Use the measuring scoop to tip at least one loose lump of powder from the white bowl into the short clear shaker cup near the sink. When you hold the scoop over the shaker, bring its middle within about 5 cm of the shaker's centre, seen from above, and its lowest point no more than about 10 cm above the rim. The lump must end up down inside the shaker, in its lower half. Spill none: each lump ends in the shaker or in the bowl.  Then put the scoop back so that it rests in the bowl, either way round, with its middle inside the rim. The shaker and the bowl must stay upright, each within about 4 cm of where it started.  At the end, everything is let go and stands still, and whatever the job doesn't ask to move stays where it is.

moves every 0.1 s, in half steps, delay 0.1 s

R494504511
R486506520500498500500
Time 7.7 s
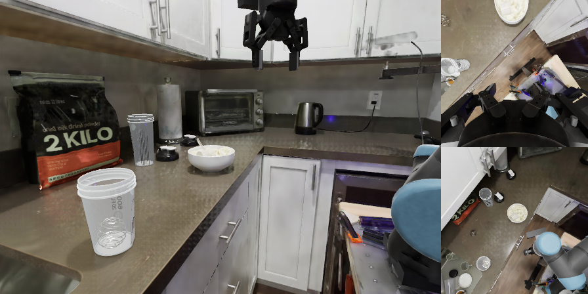C514 R528496380503600499590498544085

R466516551498494500491
R447524578498492500491
R424538614496488499482
R405548643496486499482
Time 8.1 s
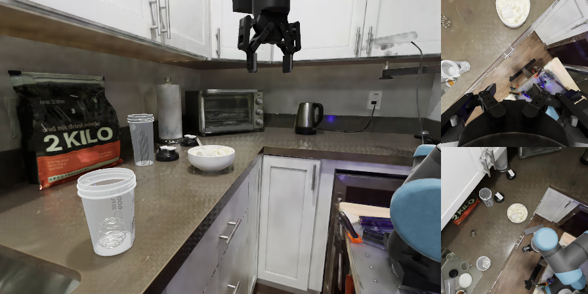C514 R524498386503600499589498546078

R391558663496484499479
R384566676496484499482
R379572681494482499479
R379576683494482499481
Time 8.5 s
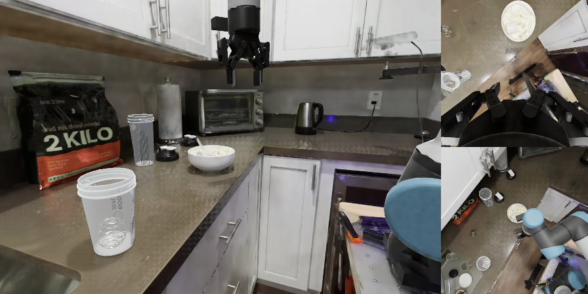C514 R511504406504600497586498552060

R379582683494482499479
R381586682494482497481
R384594676496482497483
R390598669496482497486
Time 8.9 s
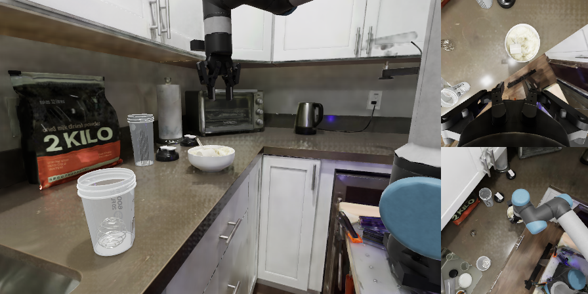C514 R496514427505600496581499558041

R403602651496484499493
R415604633496486499495
R436600604496488499500
R451596578496490499500
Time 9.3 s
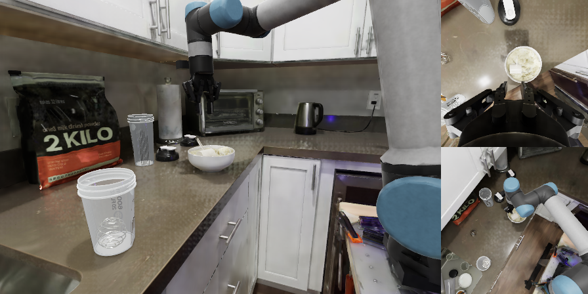C514 R484525445505600495577499564034

R470580551496492499500
R482564531498494500500
R491544517
R497528508
